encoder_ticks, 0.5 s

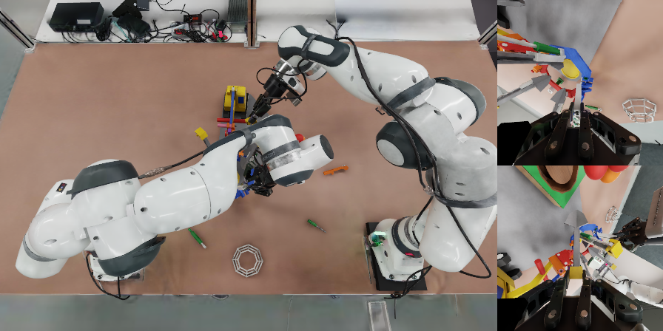R joints 47 35 -16 -91 65 99 105, 413 13 214, -56 59 -58, -75 -8 65, 26. L joints 77 -41 -145 -88 -11 84 -16, 164 33 177, -6 60 -80, -75 -55 -36, 13. Camera -83 20 1058, 34 0 -94, 0 -100 0
2585,2448,1862,1010,2786,3175,3239,26,2927,1584,400,1051,1921,3005,1866,13

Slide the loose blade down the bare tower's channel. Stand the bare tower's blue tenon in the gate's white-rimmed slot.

2585,2448,1861,1010,2786,3173,3239,0,2908,1571,422,1058,1931,2998,1884,0
